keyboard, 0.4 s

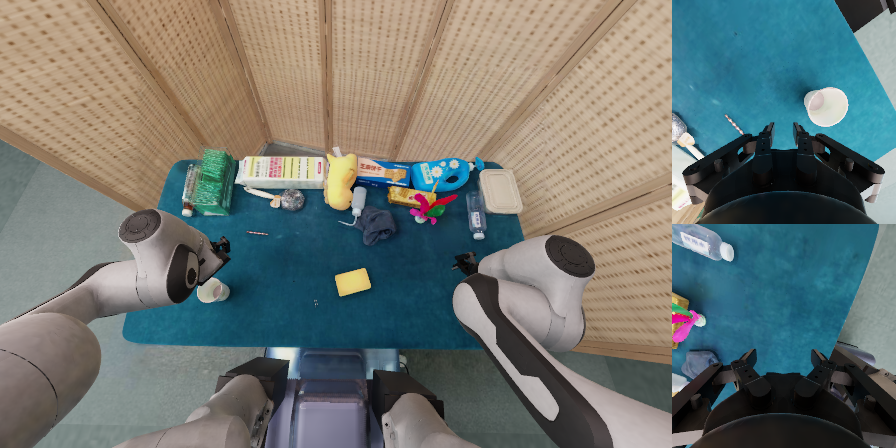R 354 681 90, 0 100 0, 25 0 -97, 85. L -352 721 163, -3 100 3, -67 0 -74, 30. Camera 853, 0 93 37, 100 0 0

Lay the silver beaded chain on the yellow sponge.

L> d24 f16 w52 q14
